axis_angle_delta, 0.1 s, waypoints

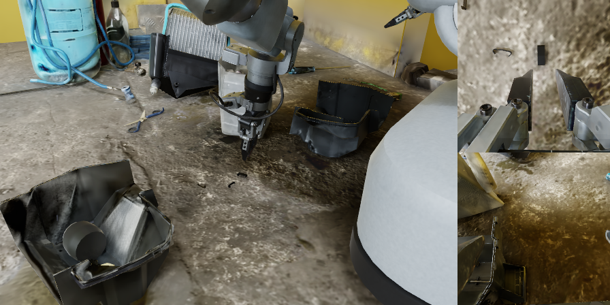R 260 -460 287, 79 13 -61, 15 -99 -2, 101. L 350 68 63, 15 3 -99, 19 -98 0, 20. Camera -142 735 527, 55 -68 -48, -77 -64 0

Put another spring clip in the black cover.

right position: 0.0 0.0 0.0
left position: 0.7 0.2 -1.3; rotation: -0.17 0.98 0.10 4.2; gripper: 2.1
